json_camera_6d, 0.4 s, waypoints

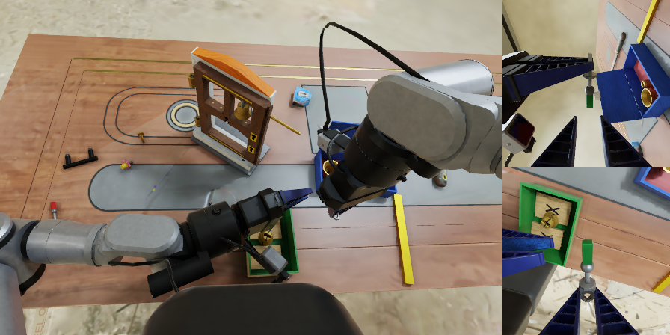R 164 86 532, -14 53 84, 92 -24 31, 17. L 109 55 541, 92 -25 30, -16 46 87, 27. Camera 723, 9 -43 -90
{"right": {"position": [0.164, 0.086, 0.532], "rotation": [-0.364, -0.814, 0.452, 0.921, -0.241, 0.307], "gripper": 0.017}, "left": {"position": [0.109, 0.055, 0.541], "rotation": [0.353, 0.854, -0.382, -0.160, 0.457, 0.875], "gripper": 0.027}}

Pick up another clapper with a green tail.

{"right": {"position": [0.164, 0.086, 0.532], "rotation": [-0.362, -0.815, 0.453, 0.921, -0.240, 0.305], "gripper": 0.000}, "left": {"position": [0.142, 0.047, 0.553], "rotation": [0.340, 0.863, -0.374, -0.182, 0.451, 0.874], "gripper": 0.028}}
